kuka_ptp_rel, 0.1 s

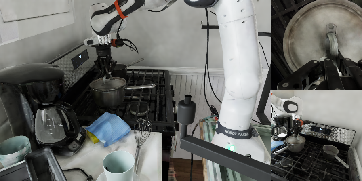R joints -17 19 0 -100 0 114 -89, 592 -185 179, -8 3 -100, -95 29 8, 13. Camera 215 723 543, 22 -88 -42, -97 -24 0

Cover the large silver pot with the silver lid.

PTP_REL {A1 0.03, A2 -0.55, A3 0.00, A4 -1.04, A5 0.02, A6 1.11, A7 0.03}
GRIP(0.0)
